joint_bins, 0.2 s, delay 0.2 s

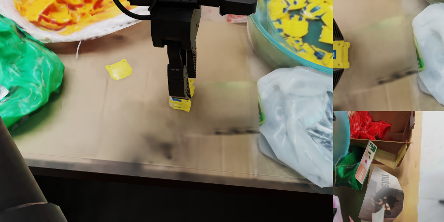R joints 3 -10 -34 -149 -7 66 43, 486 -338 286, 94 26 -24, 27 -96 1, 108. L joints 75 148 54 -92 43 29 -49, 466 109 51, -4 -17 -99, -97 25 0, 39. Camera -10 199 702, 54 -7 -84, -4 -100 6

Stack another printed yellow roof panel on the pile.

128 128 128 128 128 128 128 255 129 128 128 129 128 127 128 68
